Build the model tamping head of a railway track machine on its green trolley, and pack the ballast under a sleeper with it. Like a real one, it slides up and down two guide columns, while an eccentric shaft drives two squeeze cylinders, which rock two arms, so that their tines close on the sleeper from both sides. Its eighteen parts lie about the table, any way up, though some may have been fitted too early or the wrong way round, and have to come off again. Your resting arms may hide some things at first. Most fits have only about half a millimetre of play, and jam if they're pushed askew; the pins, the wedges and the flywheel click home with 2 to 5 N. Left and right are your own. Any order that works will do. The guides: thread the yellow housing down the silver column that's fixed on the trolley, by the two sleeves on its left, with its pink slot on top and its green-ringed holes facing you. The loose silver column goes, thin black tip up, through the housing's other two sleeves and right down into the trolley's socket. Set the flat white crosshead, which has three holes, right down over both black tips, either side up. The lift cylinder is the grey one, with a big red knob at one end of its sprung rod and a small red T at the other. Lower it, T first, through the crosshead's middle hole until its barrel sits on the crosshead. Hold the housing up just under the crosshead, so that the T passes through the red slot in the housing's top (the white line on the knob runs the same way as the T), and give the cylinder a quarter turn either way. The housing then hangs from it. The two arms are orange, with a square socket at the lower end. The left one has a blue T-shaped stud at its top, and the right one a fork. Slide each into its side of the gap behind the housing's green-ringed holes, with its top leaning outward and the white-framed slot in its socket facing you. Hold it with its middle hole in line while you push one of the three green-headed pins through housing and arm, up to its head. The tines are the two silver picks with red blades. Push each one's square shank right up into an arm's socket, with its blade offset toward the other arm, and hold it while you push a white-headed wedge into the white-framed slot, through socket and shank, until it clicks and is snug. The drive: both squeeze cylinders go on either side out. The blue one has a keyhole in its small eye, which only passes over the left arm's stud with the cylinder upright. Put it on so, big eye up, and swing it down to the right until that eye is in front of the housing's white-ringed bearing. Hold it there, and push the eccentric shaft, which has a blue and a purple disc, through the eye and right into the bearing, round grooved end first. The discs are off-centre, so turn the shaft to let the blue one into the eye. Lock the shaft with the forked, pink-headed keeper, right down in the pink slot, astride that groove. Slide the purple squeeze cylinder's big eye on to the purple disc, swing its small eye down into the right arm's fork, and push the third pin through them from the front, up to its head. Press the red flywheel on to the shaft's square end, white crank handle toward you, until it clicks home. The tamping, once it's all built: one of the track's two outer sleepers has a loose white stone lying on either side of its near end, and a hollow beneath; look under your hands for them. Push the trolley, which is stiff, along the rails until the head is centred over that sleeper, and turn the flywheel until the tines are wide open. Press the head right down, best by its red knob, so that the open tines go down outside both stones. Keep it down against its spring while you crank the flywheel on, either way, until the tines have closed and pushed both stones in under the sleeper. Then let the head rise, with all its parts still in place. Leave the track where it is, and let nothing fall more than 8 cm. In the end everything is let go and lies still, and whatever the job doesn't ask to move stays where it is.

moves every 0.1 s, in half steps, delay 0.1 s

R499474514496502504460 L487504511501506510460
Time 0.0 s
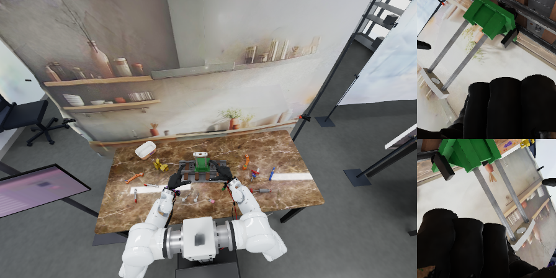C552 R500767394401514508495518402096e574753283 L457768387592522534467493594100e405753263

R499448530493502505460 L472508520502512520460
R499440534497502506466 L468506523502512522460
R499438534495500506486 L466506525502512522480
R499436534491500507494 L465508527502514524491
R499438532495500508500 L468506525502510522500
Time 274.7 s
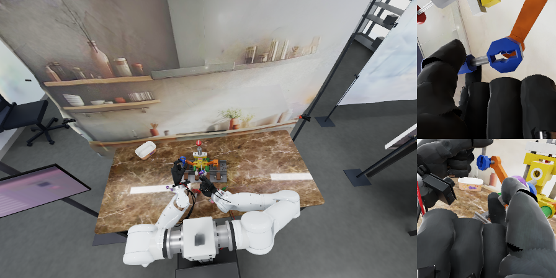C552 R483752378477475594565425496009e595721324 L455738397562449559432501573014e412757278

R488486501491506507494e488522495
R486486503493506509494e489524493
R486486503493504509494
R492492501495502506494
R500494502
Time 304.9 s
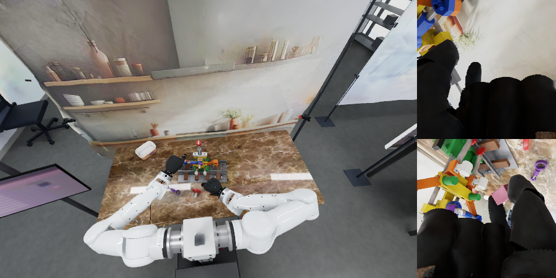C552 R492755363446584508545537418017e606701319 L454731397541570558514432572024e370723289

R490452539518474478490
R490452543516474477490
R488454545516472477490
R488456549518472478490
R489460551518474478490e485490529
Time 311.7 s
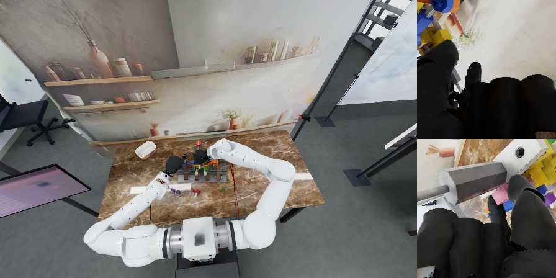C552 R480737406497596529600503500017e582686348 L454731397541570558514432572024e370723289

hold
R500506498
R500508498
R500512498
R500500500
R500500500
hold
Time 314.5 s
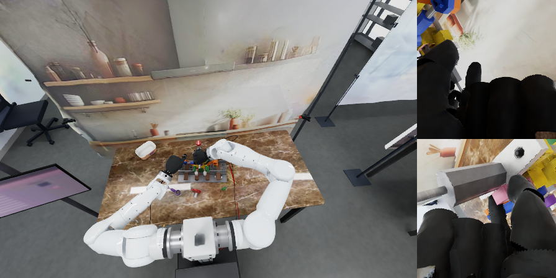C552 R479738406497595530600503500017e582686348 L454731397541570558514432572024e370723289

hold
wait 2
R503498494498500500490
R503498490494498497490
R503498492
R501500494
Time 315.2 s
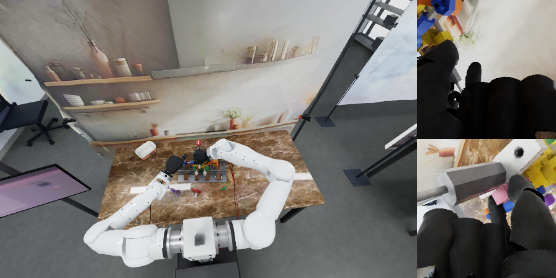C552 R480737406497596529600503500017e582686348 L454731397541570558514432572024e370723289

hold
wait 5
R498500500
R496500502
hold
hold
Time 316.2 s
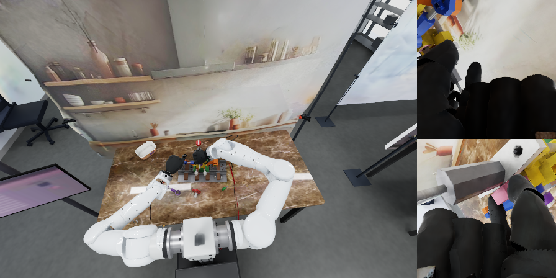C552 R480737405498596527600502501017e582686348 L454731397541570558514432572024e370723289

hold
hold
R500500500500500500515
R500500498500500500515
R500500498500500500512
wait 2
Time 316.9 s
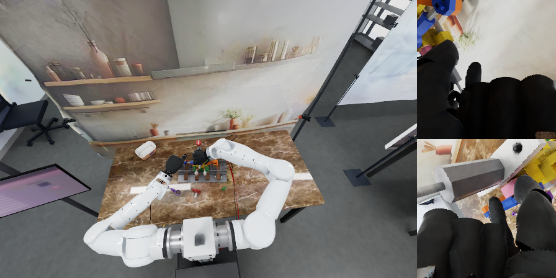C552 R479738405498596527600502501026e582686348 L454731397541570558514432572024e370723289

hold
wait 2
R505480486 L494520479493500507528
R506462472498502502500 L488540457489502515528
R505452468 L487550447486502519515
R519486464494508503500 L486556451484502521500
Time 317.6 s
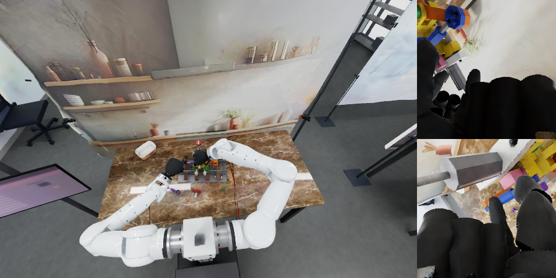C552 R481734402498597526600502500026e584685346 L452736392536575555519437575050e368720286

R534520457488516505500 L486558453484502521500
R538540455485520507500 L484558456486502519500
R536548457485518507500 L484562458486502521500
R538552459483518507500 L483566462484500521500
R539552463483520507500 L485564465484500519500
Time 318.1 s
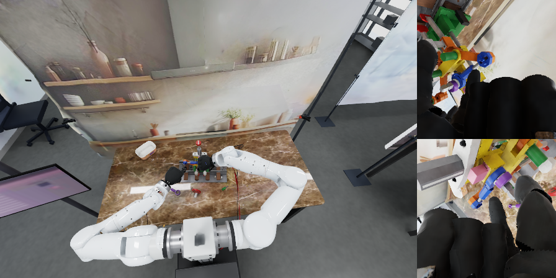C552 R489739392495599516599507485026e593688339 L448750382522587544530451582051e365713281

R537554467483520507500 L485564470484502521500
R539558469481520506500 L482568474484502521500
R537558471481518506500 L482566478484500521500
R538558475483520507500 L482568482484500519500
R538558477483520507500 L483570486486502519500
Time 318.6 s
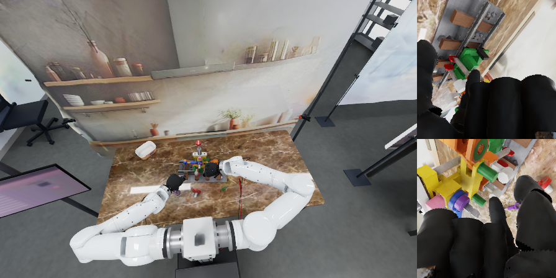C552 R498752385491600503594510466026e601692330 L443766375505595532538469587051e365713281

R538558477483520507500 L481568490486502519500
R536560481483520507500 L484568495486500519500
R535562485481520506500 L482570500486500519500
R537562487481520506500 L484568501486502519500
R539562491483520507500e510522479 L481568506486500519500
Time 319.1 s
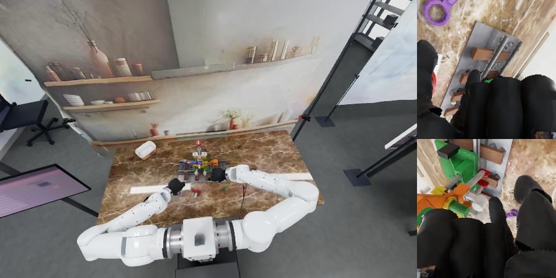C552 R507766381484598491585509449026e605696323 L438784373489597520543487589051e367719283

R539566493483520507500e508524481 L483568513488500517500
R536564497483520507500 L485566515488500517500
R538564501483520507500 L491540509493500509500
R538568503483522507500 L500512504
R536566503483520507500
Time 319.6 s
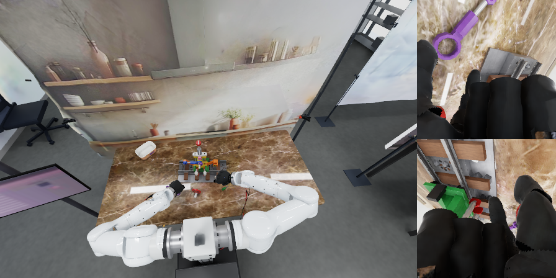C552 R516781381475595481574506433026e606700320 L434797375477597511544500590051e371726287

R522542500490510503500
R518534504494508501500
R513532507494510503500
R516536505492510503500
R514528505494508501500
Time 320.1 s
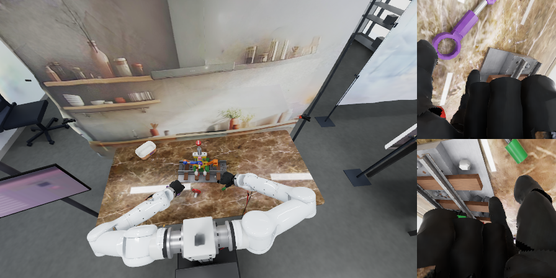C552 R521791382469592476567503425026e605703321 L434797375477597511544500590051e371726287

R512522503494506501500
R508518503496504502500
R506516501496504502500
R506516501
R506516503498504502500
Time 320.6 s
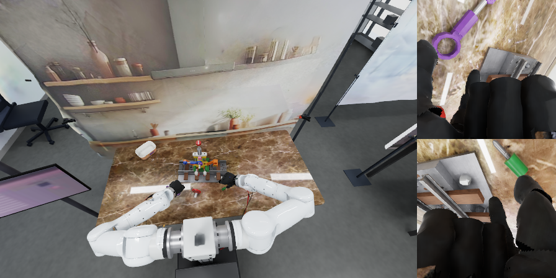C552 R524795383467591474563500422026e604704321 L434797375477597511544500590051e371726287

R506516503496504502500
R504510500
R502504500
R498502498
hold
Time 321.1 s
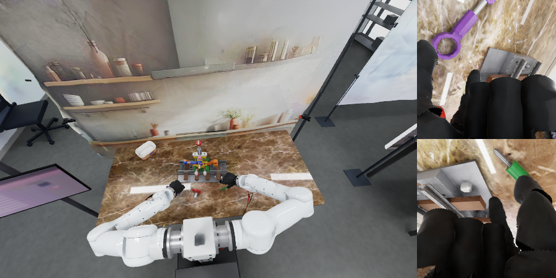C552 R525797383466590473561499421026e603705322 L434797375477597511544500590051e372726288

hold
R493520493 L502518500
R487536491 L502534500500502500500
R489538489500502500500 L502538496
R493532491 L501532494
R493526491 L502526496
R493522493 L502524496
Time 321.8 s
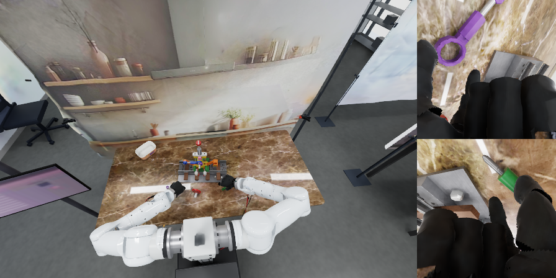C552 R522804382465590473560500420026e601709324 L435803376477597512545500589051e373728288

R496518496 L502520496498502500500
R498514498 L502514496
R498514498 L500514496
R496514498 L502514496
R496516496 L503516494
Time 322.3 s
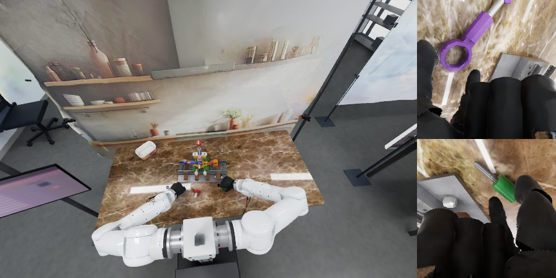C552 R521808381465590473560500420026e600711325 L435807375477597512546500589051e374730288

R498514498 L502514496
R500508498 L500510496
L500506496
L500504496
L500504496
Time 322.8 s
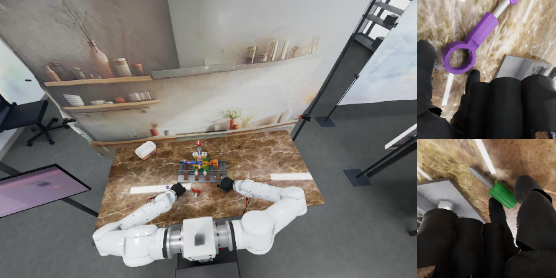C552 R521810380465590473560500420026e599712325 L435809375477597512546500589051e375731288

L500502498
hold
R500500500500500498472 L500502498500500500460
R500500500500500498472 L500502498500500500460
R500498500500500500488 L500500498500500500470
R500498502500500500488 L500500500500500500470
R500500502500500500488 L500500500500500500470
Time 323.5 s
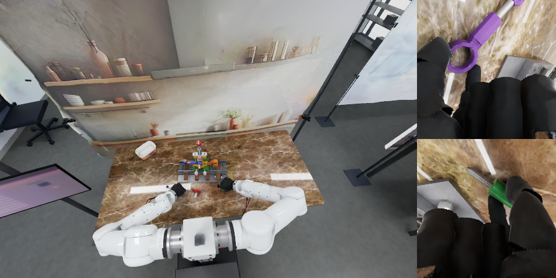C552 R521810380465590473560499420015e599711325 L435809375477597512546500589033e374730288

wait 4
R498454500502496502490 L501460494502504504490
R496410500506490505490 L499422490505510510490
R489398507513480511490 L497420488511520517490
R485414509517470516490 L495442484512524523490
R487426507517468516490 L498462476512526527490
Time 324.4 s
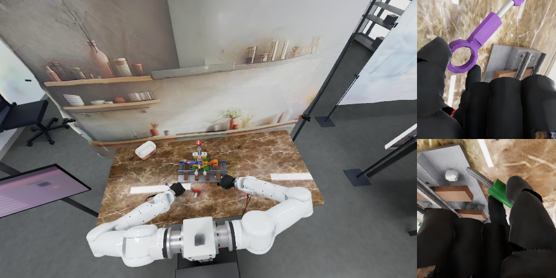C552 R519796380464589474569506428015e603706322 L435798372469593518554501584033e371725287

R489428509519470514490 L504466478512526527490
R489426509519468514490 L504466480510526525490
R489426507519468516490 L505466484510526525490
R491428511519470516490 L505466486512526525490
R491430509517470514490 L509468487512526525490
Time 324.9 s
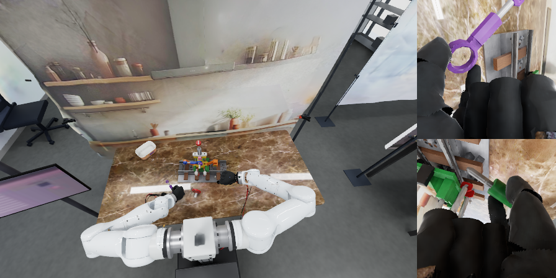C552 R516778380459588476584526453015e604702322 L436789367455582536571508570033e368720286

R489428509517468514490 L509468489512526527490
R485426509519468516490e495502510 L511468491512526527490
R487426509519468516490e493504511 L513468493512526525490
R487428507517470516490 L514468495510526525490
R485428507517470516490 L516470497510526525490
